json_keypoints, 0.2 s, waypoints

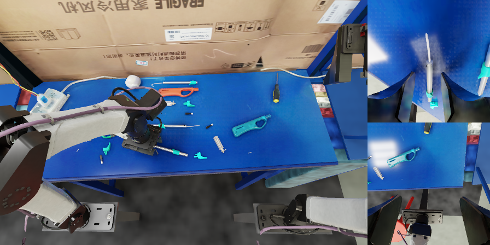R 274 -350 320, 48 0 -88, 0 -100 0, 87. L 215 101 15, 2 0 -100, 96 -28 2, 39. Camera 0 -5 702, 41 2 -91, 1 -100 -1
{"right": {"points": [216.7, -350.7, 424.9, 274.4, -296.8, 319.9, 274.3, -403.8, 319.4]}, "left": {"points": [213.4, 100.4, 135.4, 243.5, 92.3, 15.9, 187.4, 108.9, 15.0]}}

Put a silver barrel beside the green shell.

{"right": {"points": [216.5, -350.6, 425.0, 274.3, -296.7, 320.0, 274.3, -403.7, 319.6]}, "left": {"points": [208.1, 104.2, 125.1, 234.8, 99.6, 4.6, 178.7, 116.1, 5.7]}}
